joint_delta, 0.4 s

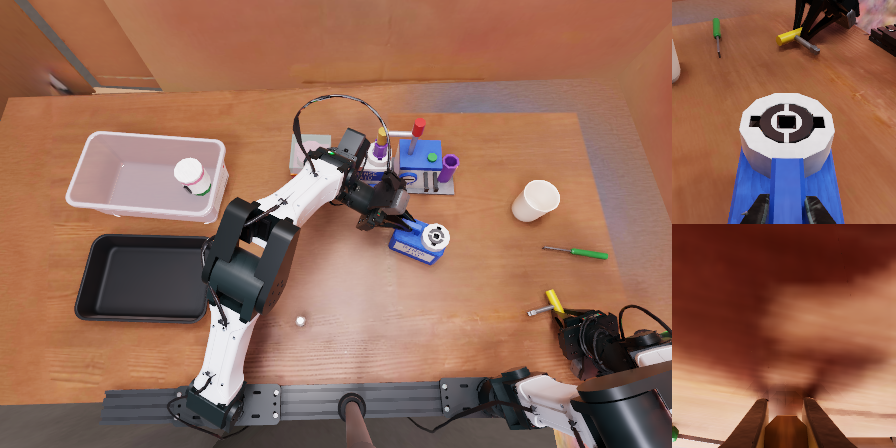R joints -73 85 28 -28 -35 92, 148 -421 15, 57 7 -82, -25 96 -9, 15. L joints -28 133 98 -45 69 79, 326 -107 106, -40 -85 -35, -91 42 0, 14. Camera 68 36 801, 35 0 -94, -3 -100 -1

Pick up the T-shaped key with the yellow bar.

R499503488499498500485 L499505513481504511486
